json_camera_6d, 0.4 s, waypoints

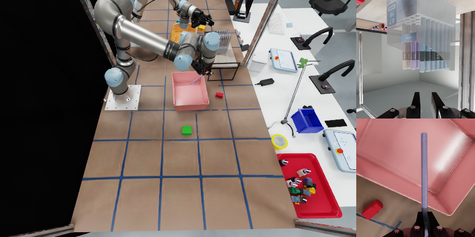R 175 -304 1026, 4 22 98, -57 -79 20, 7. L 257 -719 1162, 70 66 -27, 71 -62 35, 17. Camera 979, -1 -49 -87
{"right": {"position": [0.175, -0.304, 1.026], "rotation": [-0.818, 0.568, -0.091, -0.574, -0.794, 0.200], "gripper": 0.007}, "left": {"position": [0.257, -0.719, 1.162], "rotation": [-0.059, 0.435, 0.898, 0.708, -0.616, 0.345], "gripper": 0.017}}

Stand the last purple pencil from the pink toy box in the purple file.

{"right": {"position": [0.204, -0.427, 0.991], "rotation": [-0.582, 0.749, 0.318, -0.773, -0.631, 0.071], "gripper": 0.000}, "left": {"position": [0.236, -0.742, 1.163], "rotation": [-0.056, 0.435, 0.899, 0.708, -0.617, 0.343], "gripper": 0.017}}
